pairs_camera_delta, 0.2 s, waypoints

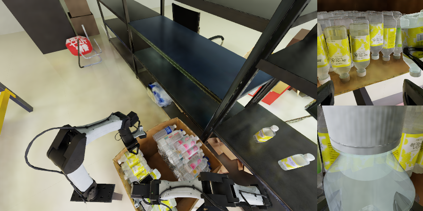R -67 457 735, -24 32 92, -56 -82 14, 54. L -148 259 745, 23 82 53, 55 34 -76, 72. Camera 791, -1 -62 -78

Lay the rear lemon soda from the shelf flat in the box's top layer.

R: position x=-8 y=-13 z=+2 rotation rx=+3.6 ry=-0.5 rz=+1.5 grip=-24 | L: position x=+1 y=+0 z=+0 rotation rx=+0.2 ry=-0.3 rz=+0.0 grip=+1
